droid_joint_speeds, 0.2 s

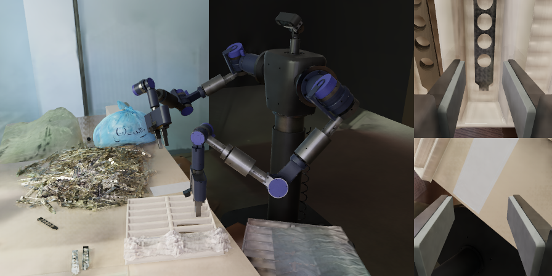R joints 150 -68 -110 -70 68 105 15, 544 -121 175, -5 55 -83, 43 -74 -52, 38. L joints 48 85 -70 -84 -20 119 -28, 520 304 45, 2 0 -100, -18 -98 0, 26. Camera 979 1676 879, -32 -88 -34, -94 34 0

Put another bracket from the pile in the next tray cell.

[0.00, 0.00, 0.00, 0.00, 0.00, 0.00, 0.00, 0.59, 0.00, 0.00, 0.00, 0.00, 0.01, 0.00, 0.00, 0.63]
